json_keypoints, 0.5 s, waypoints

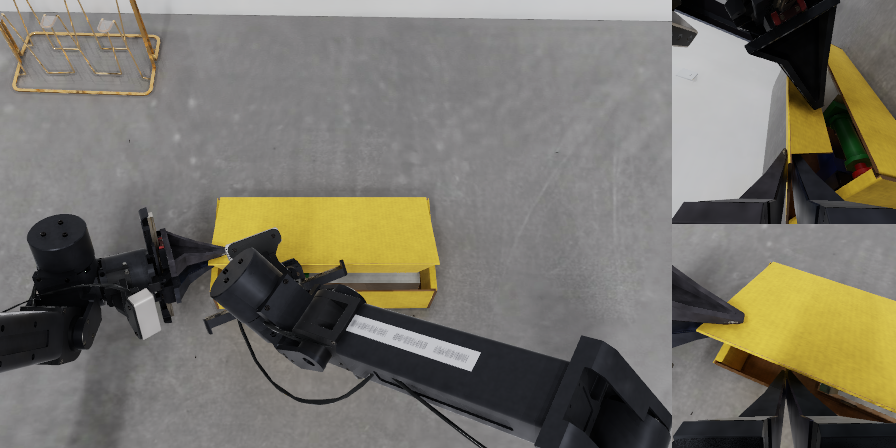R 307 78 100, 60 27 -75, 40 -92 -1, 0. L 335 136 116, 33 -93 -14, -39 0 -92, 3. Camera 1 -3 853, 45 -1 -89, 1 -100 1
{"right": {"points": [235.1, 45.0, 190.2, 303.2, 86.7, 100.0, 311.2, 68.4, 99.8]}, "left": {"points": [294.5, 248.1, 132.9, 330.2, 136.3, 105.3, 339.0, 136.3, 126.1]}}

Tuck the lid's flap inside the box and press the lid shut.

{"right": {"points": [236.0, 43.7, 191.2, 302.7, 89.1, 101.8, 311.5, 71.1, 101.5]}, "left": {"points": [294.0, 248.5, 128.6, 331.0, 136.8, 102.9, 338.3, 136.7, 121.5]}}
